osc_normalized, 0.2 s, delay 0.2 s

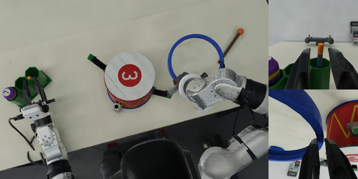R 255 -140 150, 46 11 -88, -45 88 -12, 9. L 356 279 121, 97 6 25, 6 -100 0, 25. Camera 86 30 932, 21 -5 -98, -24 -97 0

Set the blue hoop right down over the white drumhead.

[0.037, 0.173, 0.067, -0.005, 0.013, 0.035, 1.00, 0.000, 0.000, 0.000, 0.000, 0.000, 0.000, 0.37]
